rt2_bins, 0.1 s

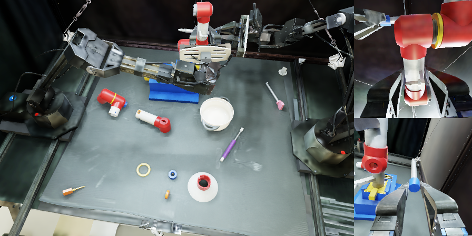R 316 -79 191, 1 100 1, 97 -2 25, 19. L 232 -33 270, 98 18 0, -18 98 0, 33. Camera -426 -59 777, 53 9 -84, 15 -99 -2

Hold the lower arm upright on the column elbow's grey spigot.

0 128 128 128 128 128 128 255 128 129 128 128 128 128 255
